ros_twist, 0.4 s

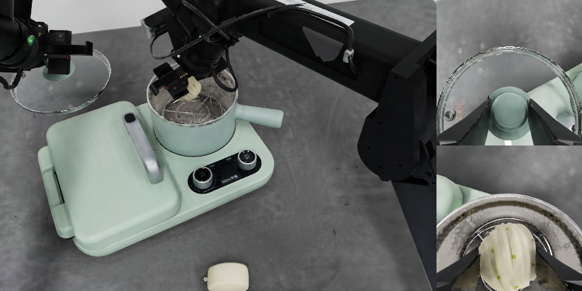R 466 2 138, 38 25 -89, 54 -84 0, 44. L 461 195 225, 61 -14 -78, -23 -97 0, 30. Camera -41 33 620, 60 -11 -79, -18 -98 0

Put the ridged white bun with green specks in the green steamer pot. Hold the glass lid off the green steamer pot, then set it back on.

right_twist: {linear: {x: 0.009, y: 0.007, z: -0.040}, angular: {x: 0.00, y: 0.01, z: 0.00}}
right_gripper: {position: 0.000}
left_twist: {linear: {x: 0.000, y: 0.000, z: 0.000}, angular: {x: 0.00, y: 0.00, z: 0.00}}
left_gripper: {position: 0.000}
